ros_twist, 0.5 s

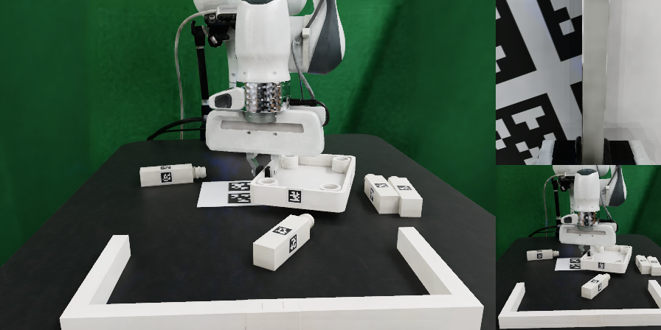R 317 -14 48, 0 0 -100, 39 92 0, 7. Camera 1018 -99 274, -95 8 -29, 9 100 -2

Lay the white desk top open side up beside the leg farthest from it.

twist: {linear: {x: -0.018, y: -0.142, z: 0.093}, angular: {x: -0.01, y: -0.01, z: -0.69}}
gripper: {position: 0.000}
